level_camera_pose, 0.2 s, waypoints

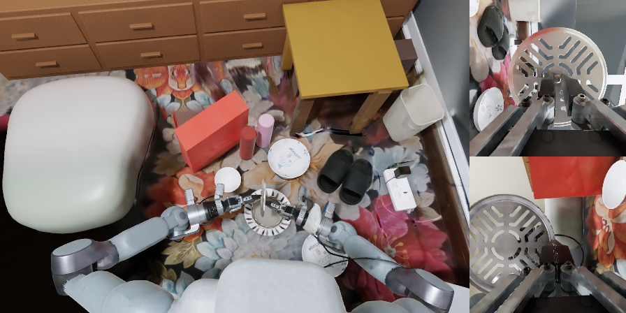R 114 1238 303, -92 2 40, 2 100 0, 1. L 88 1174 306, 96 0 28, 0 -100 0, 10. Camera 1453, 1 93 36, 100 -1 0
R528809326408502540502600500001 L522793327596500528500400500010

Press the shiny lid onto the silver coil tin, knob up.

R528809326408502540502600500014 L522793327596500528500400501000
